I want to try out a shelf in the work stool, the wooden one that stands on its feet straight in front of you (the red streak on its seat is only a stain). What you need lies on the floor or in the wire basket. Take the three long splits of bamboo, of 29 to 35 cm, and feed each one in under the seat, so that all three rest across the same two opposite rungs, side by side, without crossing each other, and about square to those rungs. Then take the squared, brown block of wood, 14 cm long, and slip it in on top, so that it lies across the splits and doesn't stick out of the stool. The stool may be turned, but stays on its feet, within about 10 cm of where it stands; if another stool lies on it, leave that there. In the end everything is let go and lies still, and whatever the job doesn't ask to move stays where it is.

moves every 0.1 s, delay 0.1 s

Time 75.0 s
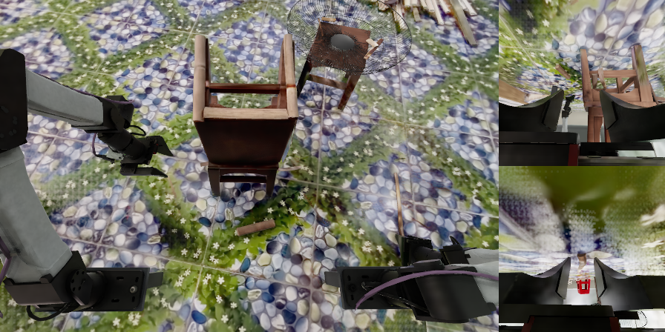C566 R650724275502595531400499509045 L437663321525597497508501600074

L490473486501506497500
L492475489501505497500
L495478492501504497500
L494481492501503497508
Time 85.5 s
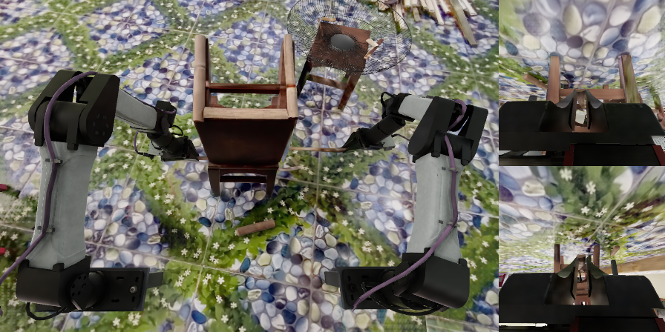C566 R592689351466594493513497401014 L453689341523597502500498600016

R460476519507503502490 L499506484494504498490
R458476519507503502490 L499506485494503498537
R457475520508503502490 L499506486494502498537
R457474520508503501490 L499506486494501498530
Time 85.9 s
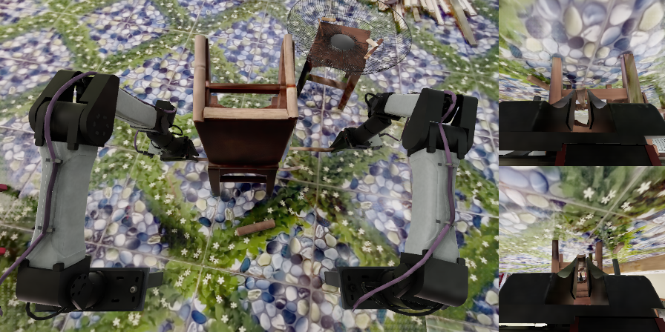C566 R580688351466594493513497401014 L453689340523597501503499600035

R456474520507503502490 L500506487494501498500
R456474520507503502490 L499506489495501498500
R456476519507503502490 L500504492496501499500
R456476516506503502490 L496493497499500499500
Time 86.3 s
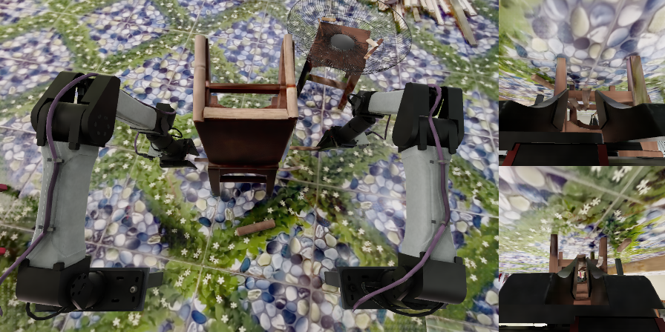C566 R567688352467594493514498401014 L452691337524597496504503600051

R456476516506503503490 L491483501
R458475516506503503490 L484477503
R460475516506503503490 L479471503503500500500
R463475516506503503490 L478460505504500500500
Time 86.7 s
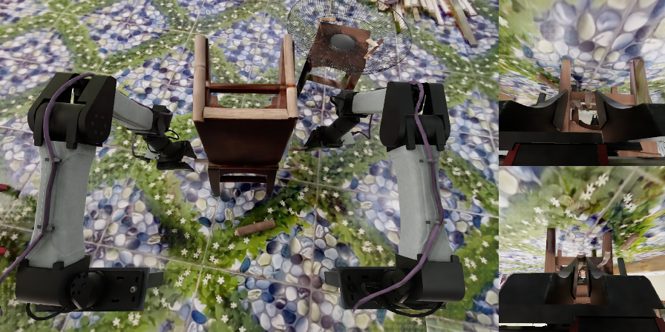C566 R555688352468594493514497401014 L449691335525597493504506600051

R465475515506503504490 L478452507505501499500
R466475515506503504490 L482447500505501499505
R467475516506503504490 L485445490504501498505
R467476516506503504490 L490446481506500498510
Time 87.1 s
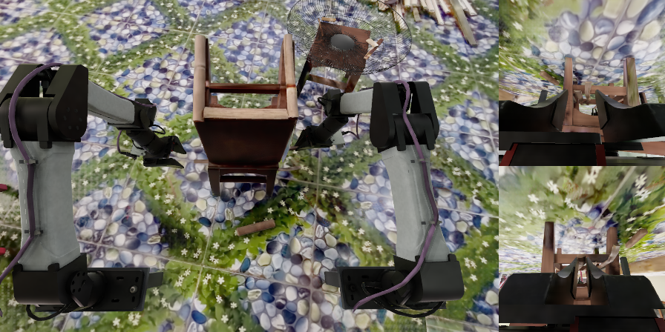C566 R547688352468594494513498401014 L442681334526596495503505600054

R466477515506502504490 L493448480509500497507
R467478511505502504490 L495450475509499496512
R467479507504502505490 L496452474510499496508
R469480506504502505490 L497453467507499496512
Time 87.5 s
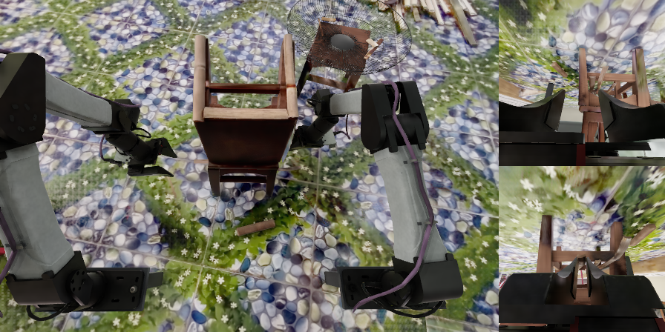C566 R539688352468595494513498401014 L439667322530595494502506600067

R471480505505502505490 L497453459504499495508
R475482505505502505490 L498455461504499495512
R478483505505502505490 L498458460503499495507
R483483508506502505490 L499469471503499498508
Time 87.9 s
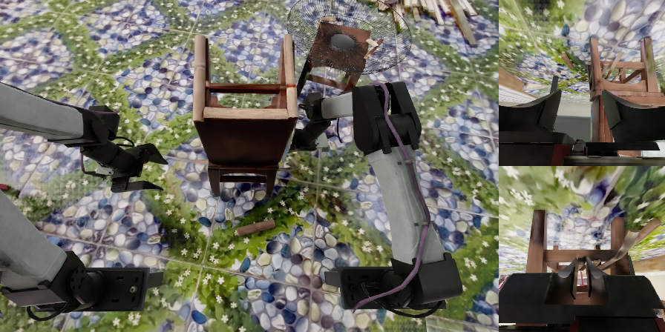C566 R534690349468594493512497401014 L438654309534594496500504600081

R486484508506501505490 L499478483504498500500
R489484508506501504490 L500488493503499501500
R489484509505501504490 L500492497503499501500
R495490504503499501490 L500493499
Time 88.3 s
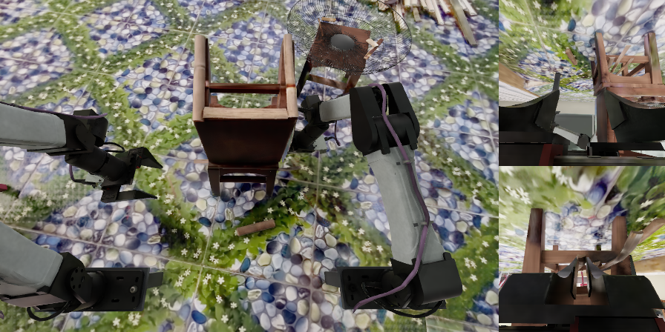C566 R532691348466594494511498401014 L438649303535593498499503600086

R501497499501498498490 L500494499
R501496499501498498490 L500493500503499501500
R500496499 L500493500503499501500
R500496499 L499494502503499501500
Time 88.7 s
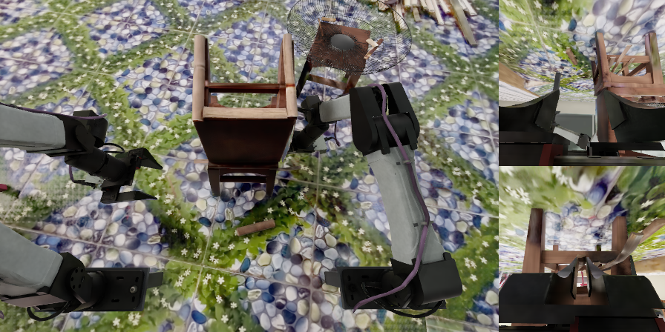C566 R532691348466594494511498401014 L438649302535594498499502600086

R500496500 L499497502
R500496500
R500496500
R500496499
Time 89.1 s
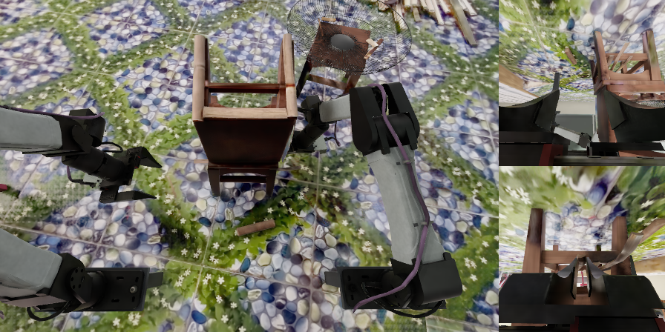C566 R532691348466594494511498401014 L438647302535594500499501600086

R499495499
R499496499
R499496499
R499496499
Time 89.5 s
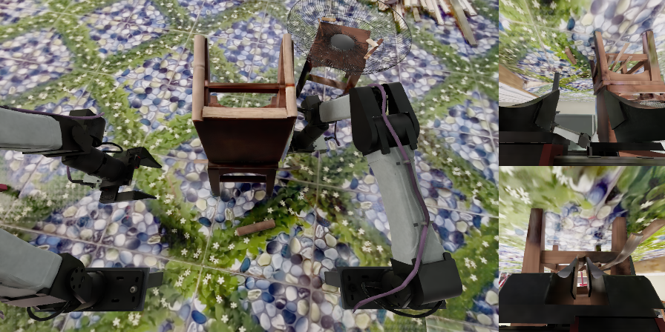C566 R532691348466594494512498401014 L438647302535594500498501600086

R499496499
R499496500
R500496502
R500496503
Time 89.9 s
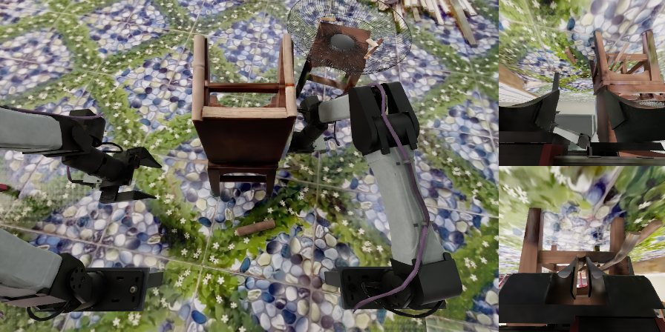C566 R532691348468594494513498401014 L438647302535594500498501600086

R500497503
R500497502
R500498502
R500498502
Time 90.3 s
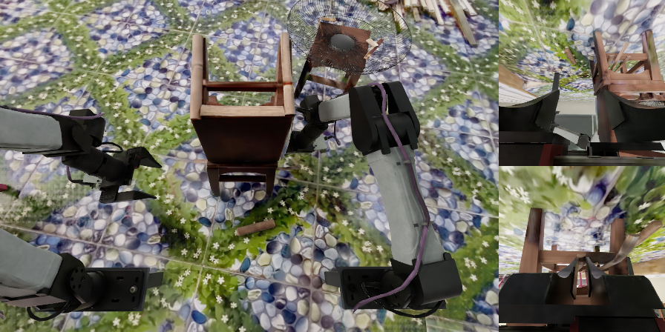C566 R532691348468595494514499401014 L438647303535594500498501600086

R500498501
R500498502
R499498502
R499499501
R499499502
R499499502
R499499502501500501525
R498499501501500501525
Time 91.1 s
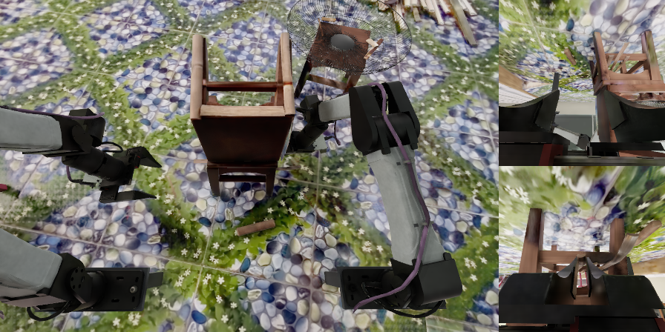C566 R533691348468595494514498401015 L437647303535594500498500600086

R498499501501500501522
R498499501
hold
hold
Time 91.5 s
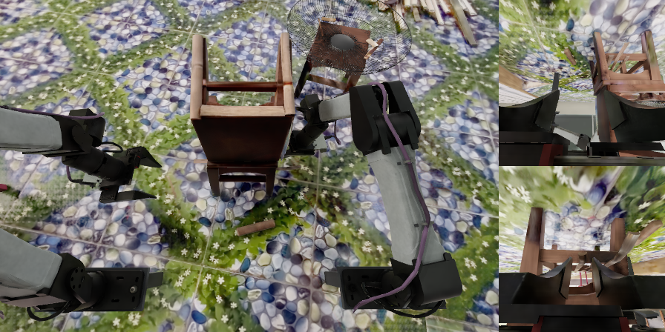C566 R532690348468595494514499401038 L437647303535594500498500600086

hold
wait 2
R506491503501499501500
R513481505502497501500
R521475502501497500500
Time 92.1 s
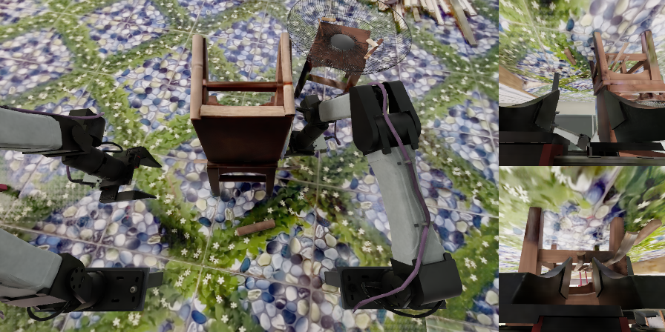C566 R532690348468594494514499401038 L437647303535594500498500600086

R529473498
R532472492498498500500
R530472487496496501500
R524473484499491503500
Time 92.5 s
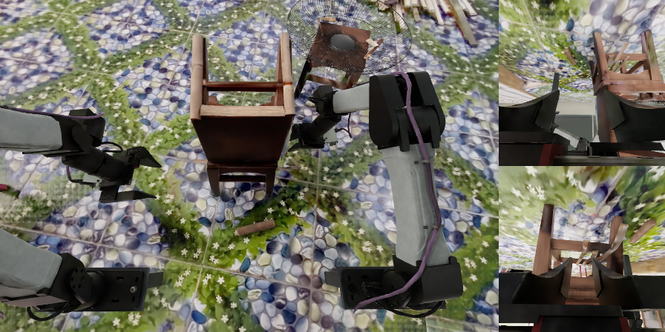C566 R540680351467594498514503401038 L437647303535594500498500600086

R518474483502487504500
R512481483508481506500
R508487486513477507500
R506494484516473508505
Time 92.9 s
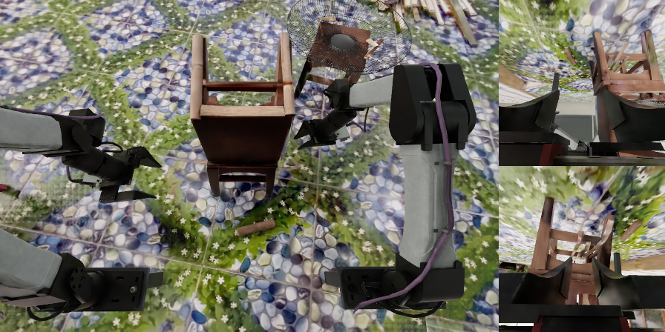C566 R545672347463593499525509403038 L437647303535594500498500600086

R505497486518472508505
R505497487520471509505
R504497488521471509500
R504498488522471509500
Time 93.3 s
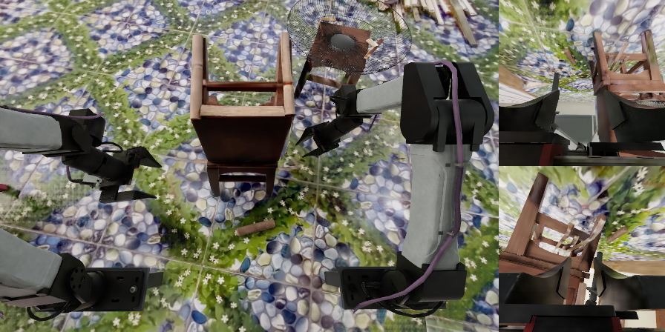C566 R547671341455589500546523415044 L437647303535594500498500600086

R504499488523471509500
R504501488524471509500
R504502488524471509500
R504503489525472509506
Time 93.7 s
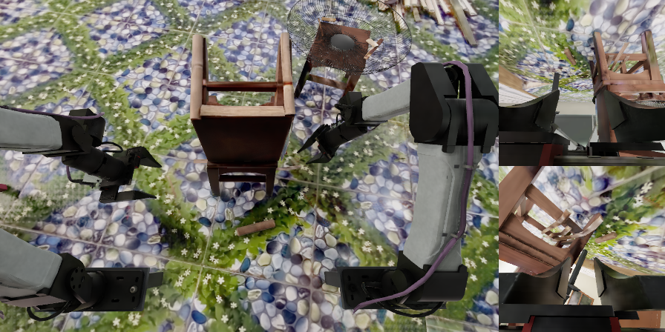C566 R548671334447585503563542435044 L437647303535594500498500600086

R503504490525472509506
R503507488525473510505
R502509487525473510500
R501514482524473510500
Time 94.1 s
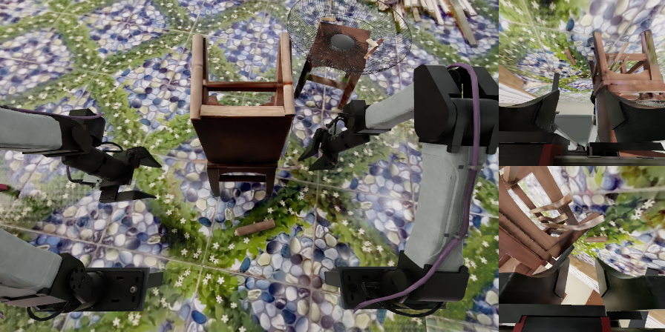C566 R548672329439579504572558462050 L437647303535594500498500600086

R500519478523474510500
R500521477523474510505
R500524475522475510505
R499525475522475511505
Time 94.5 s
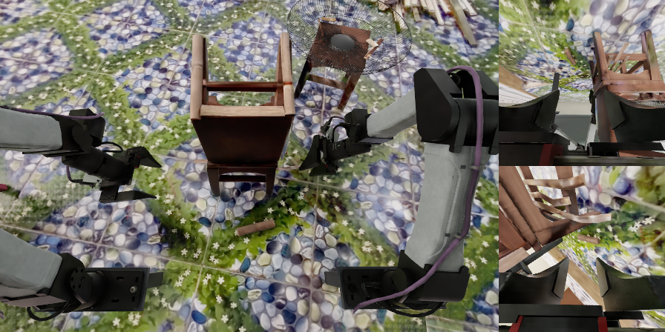C566 R548674324431572505572569494054 L437647303535594500498500600086

R498526473522475511500
R497526471522476511500
R497524472523476511500
R497524472524477511500
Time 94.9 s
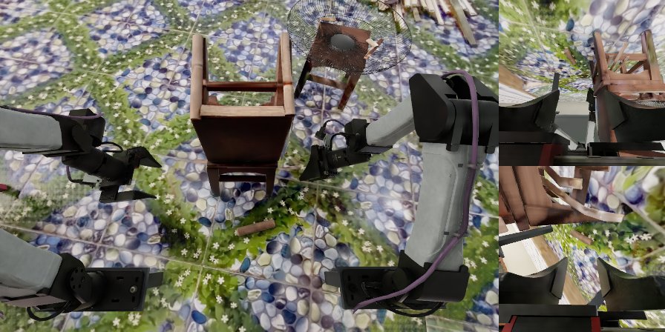C566 R548678318424565503564573526057 L437647303535594500498500600086

R496524473524478511500
R495524471524478511505
R494523471524478511505
R490523470525478511500
